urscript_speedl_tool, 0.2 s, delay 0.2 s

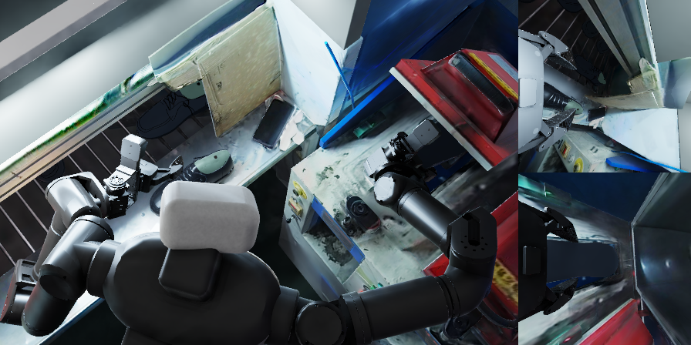R 438 1325 570, 60 71 37, 52 1 -86, 86. L -246 1288 572, 31 59 75, 92 1 -40, 92. Camera 1530, 0 93 37, 100 0 0

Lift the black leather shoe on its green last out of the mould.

speedl(in_tool([0.056, 0.005, -0.082, 0.05, 0.05, 0.04]), a=5) # right
rq_move(130) # right
speedl(in_tool([0.000, 0.000, 0.000, 0.00, 0.00, 0.00]), a=5) # left
rq_move(0) # left
